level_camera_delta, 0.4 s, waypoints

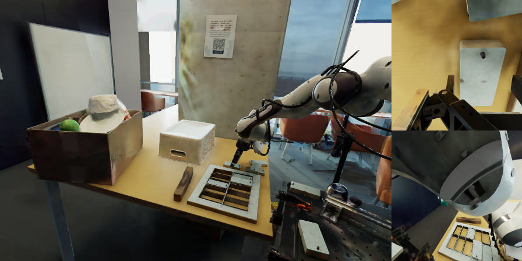R 248 532 998, -27 96 10, -40 -1 -92, 73. Camera 559, 2 32 95, 100 -5 0

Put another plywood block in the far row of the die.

R498503506501501500501
